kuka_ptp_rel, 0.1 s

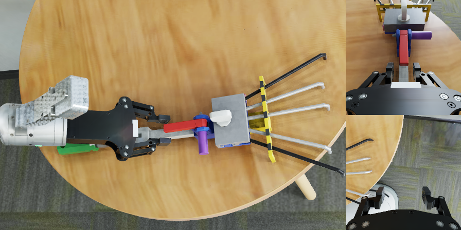R joints 84 45 -95 -71 121 61 -32, 529 -287 127, 19 4 -98, 16 -99 -1, 57. L joints -63 28 105 -49 -59 -17 -43, 491 40 36, 12 -81 -57, -99 -15 0, 27. Camera 309 -208 715, 28 31 -91, 10 -95 -29

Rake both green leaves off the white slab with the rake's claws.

R: PTP_REL {A1 0.00, A2 0.00, A3 0.00, A4 0.06, A5 -0.08, A6 0.01, A7 0.09}
R: GRIP(57.9)
L: GRIP(28.0)
